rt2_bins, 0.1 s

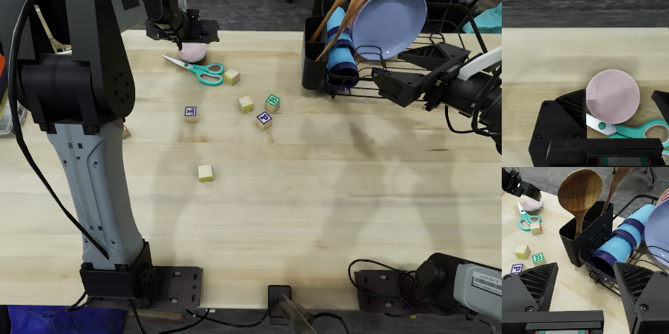R 383 -199 199, 77 59 -25, 59 -81 -8, 73. L 615 230 63, 63 -2 -77, -2 -100 1, 88. Camera 20 56 526, 41 1 -91, 2 -100 0

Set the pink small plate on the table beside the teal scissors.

0 120 123 129 126 128 113 31 128 128 128 128 128 128 12
